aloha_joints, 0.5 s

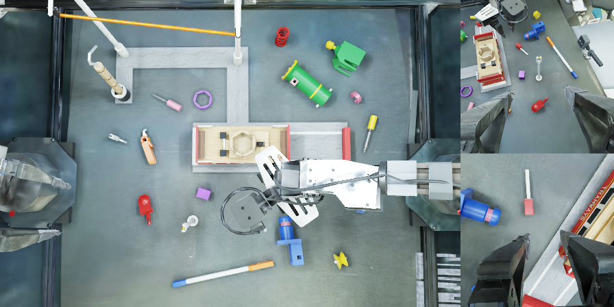R joints -2 7 19 7 54 -37, -11 -73 93, -11 16 -98, 84 54 0, 33. L joints -12 -63 40 1 58 -1, -40 266 321, -17 -80 -58, -98 20 0, 58. Camera -3 4 857, 8 2 -100, 1 -100 -2
[-0.211, -1.107, 0.704, 0.021, 1.009, -0.023, 1.00, -0.036, 0.119, 0.329, 0.126, 0.949, -0.642, 0.57]

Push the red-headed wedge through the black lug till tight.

[-0.211, -1.107, 0.704, 0.021, 1.009, -0.023, 1.00, 0.001, 0.123, 0.470, 0.169, 0.749, -0.641, 0.58]
